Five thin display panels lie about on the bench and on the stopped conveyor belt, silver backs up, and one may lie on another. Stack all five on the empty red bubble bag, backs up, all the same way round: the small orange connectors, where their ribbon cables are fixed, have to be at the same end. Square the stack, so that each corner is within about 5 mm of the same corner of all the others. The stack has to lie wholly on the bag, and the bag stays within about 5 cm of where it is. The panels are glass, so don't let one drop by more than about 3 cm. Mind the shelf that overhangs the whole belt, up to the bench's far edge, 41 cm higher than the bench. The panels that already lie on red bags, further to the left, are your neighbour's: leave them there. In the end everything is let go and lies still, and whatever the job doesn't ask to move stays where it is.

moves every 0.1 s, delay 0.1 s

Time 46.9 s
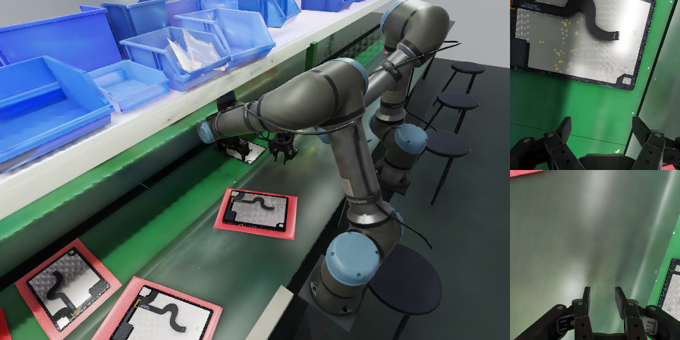C544 R528694466492600504408491539039 L476693467507600497592492461088

R469506554500510499500 L475508567500509501500
R464504552500510500500 L471508565500510501500
R462503541500509500500 L469508552500509501500
R466502530500507500500 L471509541500508500500
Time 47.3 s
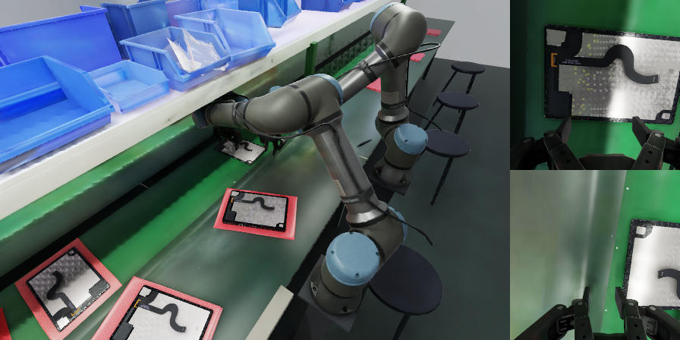C544 R516695485493600504414492550039 L467695491506600496587493450088

R475501517500505499500 L479507524500506500500
R483501512500503499500 L485503516500504500500
R493501505 L494501505
R497501503 L497501502
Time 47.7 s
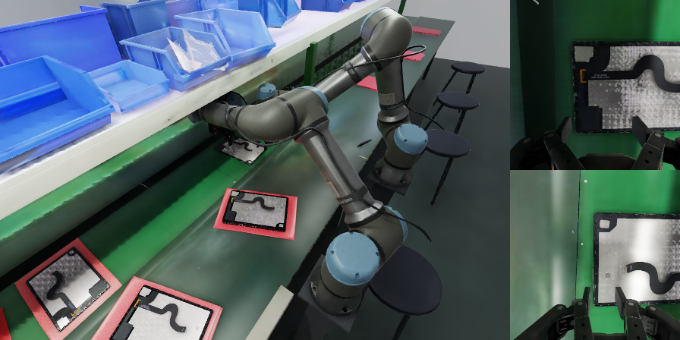C544 R508696492494600505417492555039 L459697500506600496583493444088

hold
hold
R500504500 L500508499
R500508499499501500500 L500515498
R500510499 L500520498
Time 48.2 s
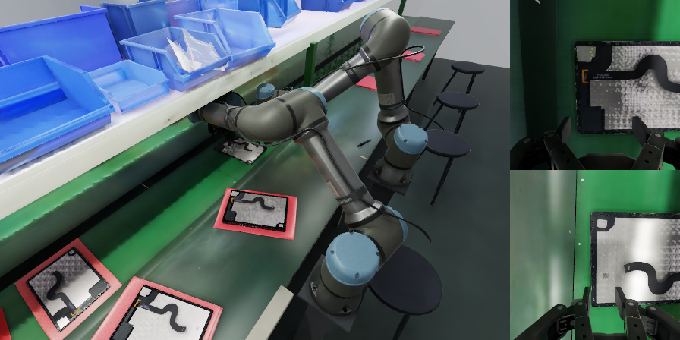C544 R507696492494600505417492555039 L459698500506600496583493444088

R501511499 L500520499
R501509500 L501515499
R500507501 L501509499
R500505501 L501505499
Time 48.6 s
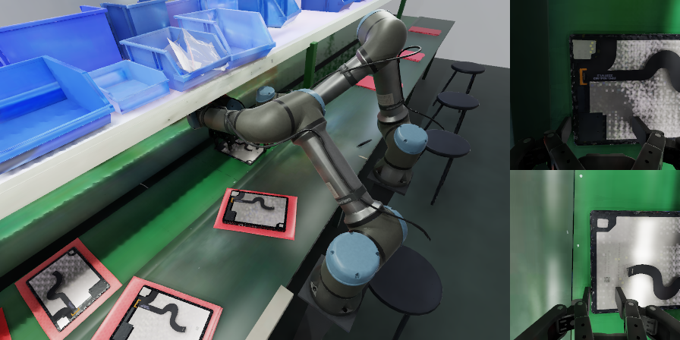C544 R507699492494600504418493556039 L459704500506600496583493444088

R500504500 L500503500
R500502500 L500503500
L501502500
L501502500
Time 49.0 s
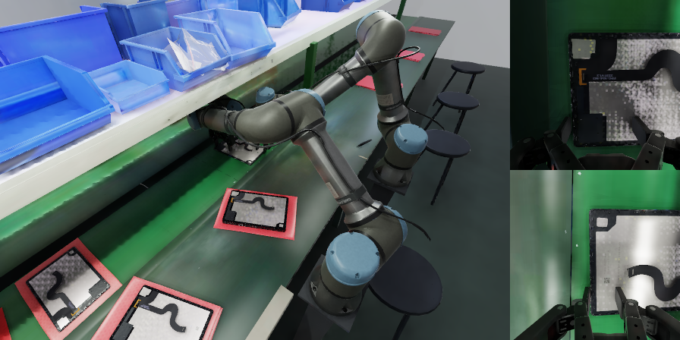C544 R507700492494600504418493556039 L459705500505600496583493444088

L501502499
L501502499
L501502499
R500500500 L500500500
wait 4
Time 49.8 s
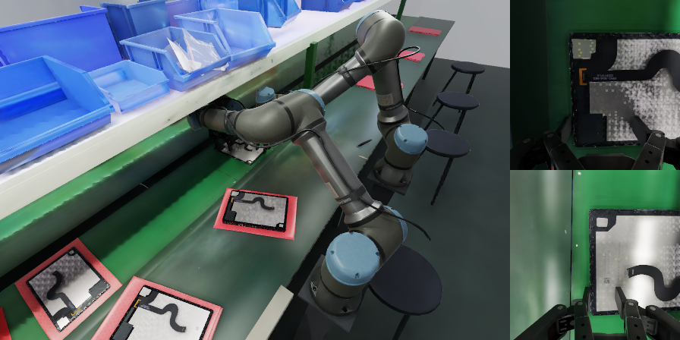C544 R507700492494600504418493556039 L459705500506600496583493444088

R498499500500500501500 L504500499
R497498500 L507501498
R496491501 L507495498
R498486501501500501500 L506489500
R500500500500500500500 L500500500
R500500500 L500500500
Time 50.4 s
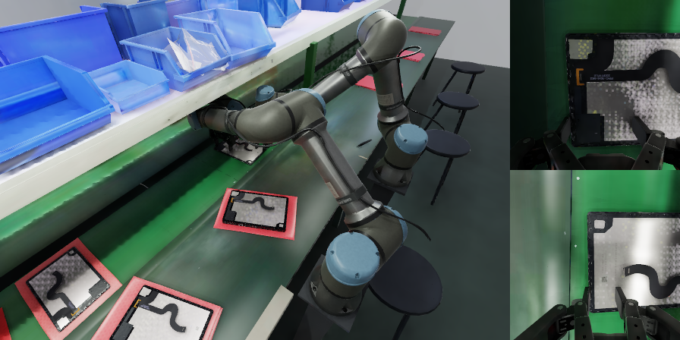C544 R506698492493600504418492556039 L460704499506600496583493444088

R500502499 L497504501
R500495500
R500496500
R499497500
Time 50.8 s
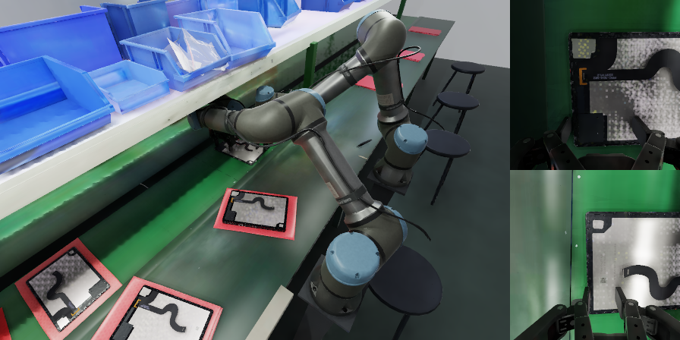C544 R507699492494600504418493556039 L460705500506600496583493444088

R499497500
R499497500
R502499499 L501497500
R505501498501499501500 L502495500
R505503498 L502497500
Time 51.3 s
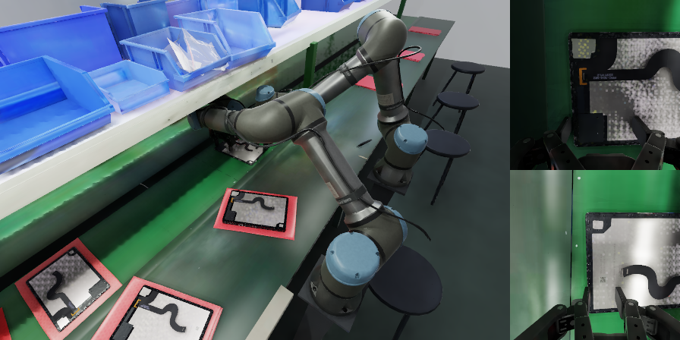C544 R507698492494600504418493556039 L460705499506600496583493444088

R501503500 L502498500
R499503500 L501500501
R500504500 L501501501
hold
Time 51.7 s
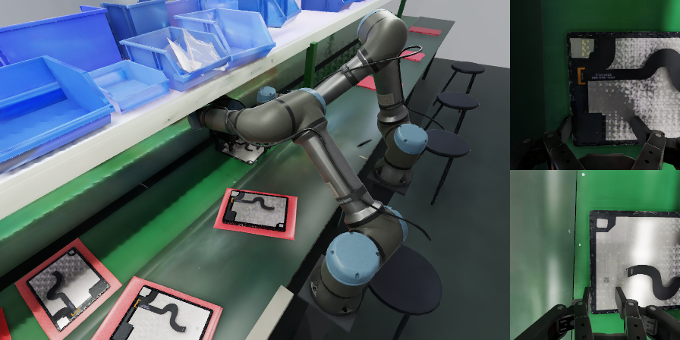C544 R508699492493600505417492555039 L460705499506600496583493444088

hold
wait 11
R500501500
R500502500
R498499501 L504500500
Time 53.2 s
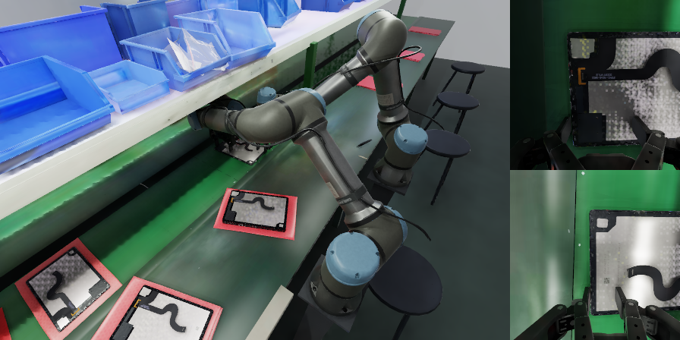C544 R508700492493600505417492555039 L460705499506600496583493444088

R495496502500500501500 L507499500
R495489501 L507494500
R497485501 L506488500
R497482497 L506486496500500499500
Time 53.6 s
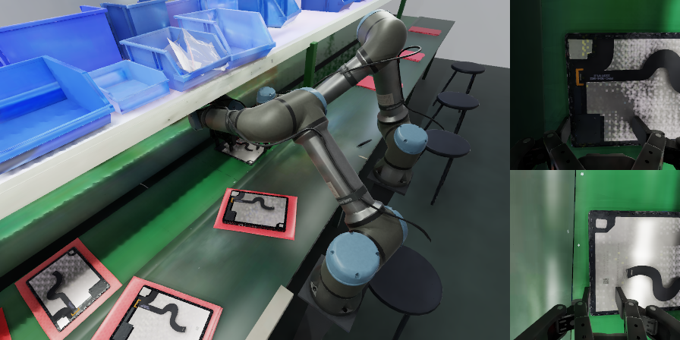C544 R508699492493600505417492555039 L461704499505600496583493445088

R497485493500499502500 L506487491500499499500
R499488481500497502500 L508490477500497499500
R502490473500495502500 L510492466500496499500
R504488459500493502500 L512490449500494499500
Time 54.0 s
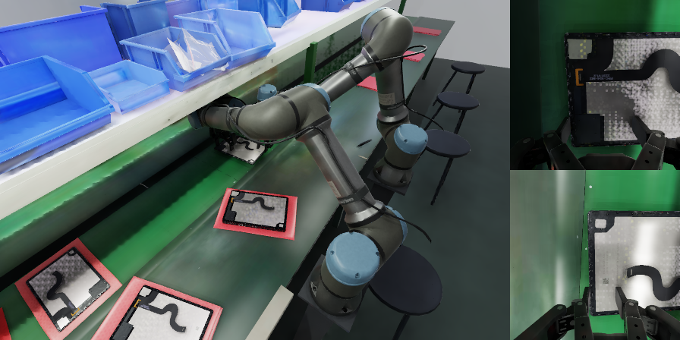C544 R509696487493600504416492553040 L462701493506600496584493446088

R506485451500492502500 L513487439500493500500
R507483444500492502500 L515485431500491500500
R507483445501492502500 L515485432500491500500
R507484445501492502500 L515486432501491499500
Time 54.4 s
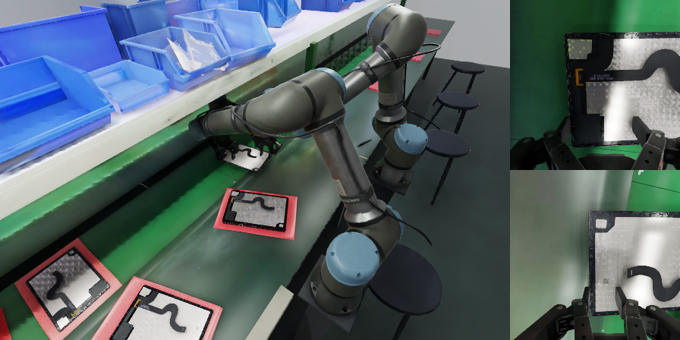C544 R512692469493600503411492545040 L465696471505600497589494455088

R507484446500491502500 L515486432501492499500
R507489445500491502500 L515491432501492500500
R507493445500491502500 L515495432500492500500
R506496444500492502500 L515499431500492500500
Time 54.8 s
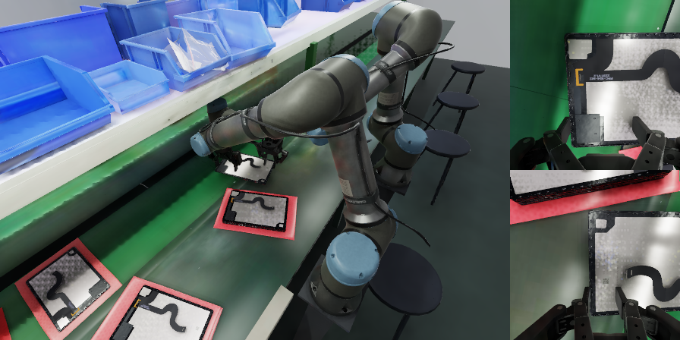C544 R516688449492600503407491535040 L469693446505600498593494465088

R505496444500492502500 L515498431500491499500
R505496444500492502500 L515499432500492500500
R505496444500491502500 L515499432500492500500
R504496452499493502500 L513499442500493500500
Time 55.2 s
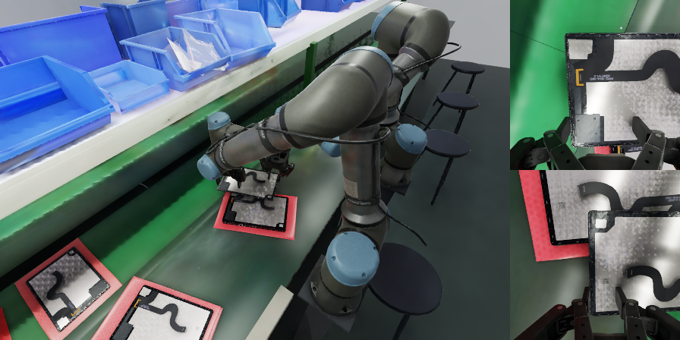C544 R520689429491600503403491524040 L473692420505600498597495476088

R502496460500494502500 L512499452501494499500
R500496474500497502500 L509500470501496499500
R499496482500497502500 L507500480
R497496493 L505500493
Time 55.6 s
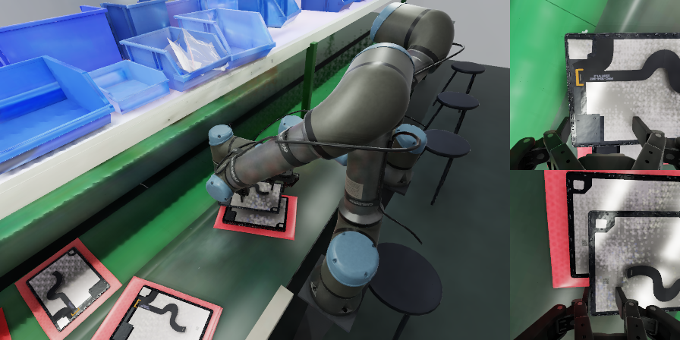C544 R522689416490600502402490518040 L476692404505600499598495483088

R496496496 L504499497
R496496499 L503500501
R496496499 L503500501
R496496499 L503500501
R496496499 L503500501
R496496499 L503500501
R496496499 L503500501
R496496499 L503500501
R496496499 L503500501
R496496499 L503500501
R496496499 L503500501
R496496499 L503500501
R499496491 L506500493
R501496483 L509500485
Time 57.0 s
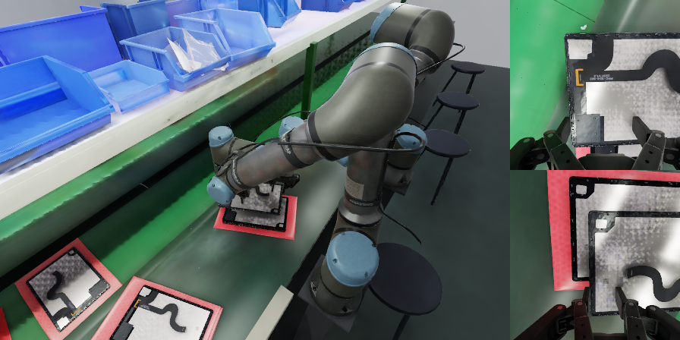C544 R523689414490600502402490517040 L477692402505600499598495483088

R505497472498501501500 L513501474499500499500
R507498467 L514502469498501498500
R506501471 L513505473
R503503479 L511507481
